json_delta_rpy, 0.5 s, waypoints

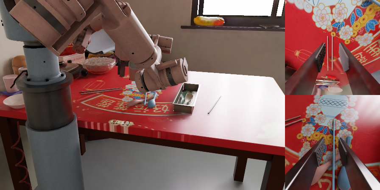R 464 128 53, 27 52 -81, 85 -52 -5, 30. L 408 285 93, -8 4 -100, -16 -99 -3, 29. Camera -105 -867 493, 45 81 -38, 87 -49 0

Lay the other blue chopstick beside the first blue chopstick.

{"right": {"position": {"x": 3.6, "y": -2.0, "z": -10.7}, "rotation": {"roll": 1.4, "pitch": -0.5, "yaw": 0.1}, "grip": 0.22}, "left": {"position": {"x": -2.0, "y": 0.9, "z": -2.8}, "rotation": {"roll": 0.1, "pitch": 0.4, "yaw": -0.1}, "grip": 0.37}}
